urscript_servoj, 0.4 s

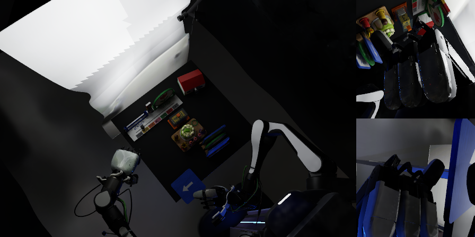R joints -49 -120 51 99 78 7, 206 158 3, 93 37 0, 0 0 100, 27, tips 40 98 67, 43 45 73, 23 74 5, 38 72 -9, 49 71 -26. L joints 11 -46 90 103 -58 -30, 440 272 161, -48 -39 -79, 63 -78 1, 36, tips 34 -103 75, 34 -41 77, 17 -76 7, 31 -76 -4, 42 -79 -24. Camera 215 248 1392, 21 -19 -96, -68 -74 0
servoj([-0.8513, -2.0939, 0.8818, 1.7215, 1.3542, 0.1230]) # right
rq_move(182) # right
set_thumb([0.040, 0.098, 0.067]) # right
set_index([0.043, 0.045, 0.073]) # right
set_middle([0.023, 0.074, 0.005]) # right
set_ring([0.038, 0.072, -0.009]) # right
set_little([0.049, 0.071, -0.026]) # right
servoj([0.1864, -0.8034, 1.5789, 1.7901, -1.0209, -0.5170]) # left
rq_move(158) # left
set_thumb([0.034, -0.103, 0.075]) # left
set_index([0.034, -0.041, 0.077]) # left
set_middle([0.017, -0.076, 0.007]) # left
set_ring([0.031, -0.076, -0.004]) # left
set_little([0.042, -0.079, -0.024]) # left

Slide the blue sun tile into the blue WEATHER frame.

servoj([-0.8319, -2.0709, 0.8898, 1.7424, 1.3305, 0.1144]) # right
rq_move(178) # right
set_thumb([0.040, 0.097, 0.067]) # right
set_index([0.043, 0.046, 0.072]) # right
rq_move(146) # left
set_thumb([0.033, -0.103, 0.075]) # left
set_index([0.034, -0.042, 0.077]) # left
